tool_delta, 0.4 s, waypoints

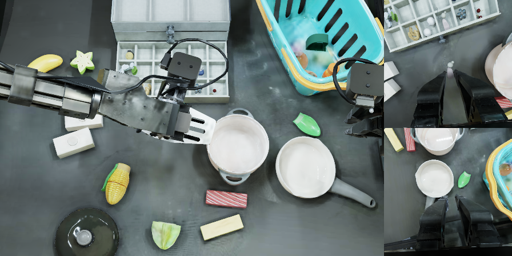R 271 704 278, -45 89 7, 16 0 99, 11. L -35 788 308, 1 94 34, 97 8 -24, 11. Camera 850, 1 93 36, 100 -1 0

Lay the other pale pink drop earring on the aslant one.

R500500500500500501499 L584502525505526471489
